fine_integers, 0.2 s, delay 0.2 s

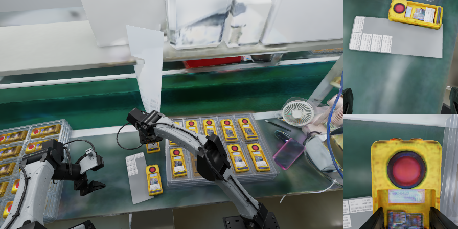R 391 67 113, 40 5 -92, 11 -99 -1, 43. L 205 267 167, 19 -58 -79, -95 -32 1, 94. Camera -104 -10 847, 65 -4 -76, -9 -100 -3
39068,6652,11280,-30370,-1587,-6367,4331,20549,26668,16712,21596,-15458,7256,9386

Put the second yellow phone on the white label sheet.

39436,7789,7705,-30748,-2031,-5695,5776,20519,26661,16701,21595,-15458,7252,9454
